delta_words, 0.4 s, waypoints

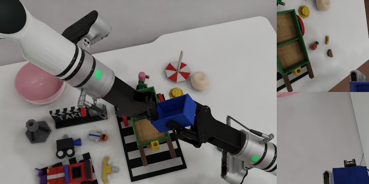R 76 511 218, -90 -30 33, -26 -25 -93, 52. L 28 520 219, 65 76 -10, 76 -65 -3, 2. Camera 804, 0 89 46, 100 0 0

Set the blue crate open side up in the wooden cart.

R right 0 tipaway 0 open 8 L near 1 tipaway 0 close 2
